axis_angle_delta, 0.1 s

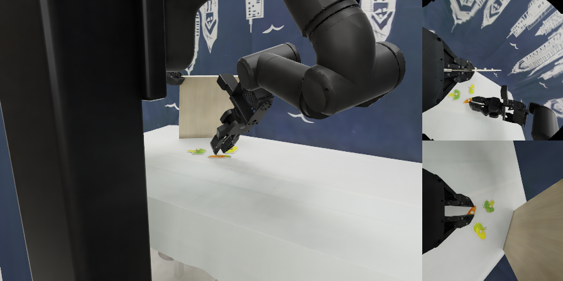R 272 3 34, 26 59 -76, 91 -42 -1, 25. L 254 141 236, 77 -53 -35, -62 -53 -57, 6. Camera -516 -463 321, 81 52 -28, 54 -84 1

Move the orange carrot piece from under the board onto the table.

right position: 0.6 1.2 -0.7; rotation: -0.81 -0.58 -0.07 0.7; gripper: 2.4
left position: 0.0 0.0 0.0; gripper: 0.0
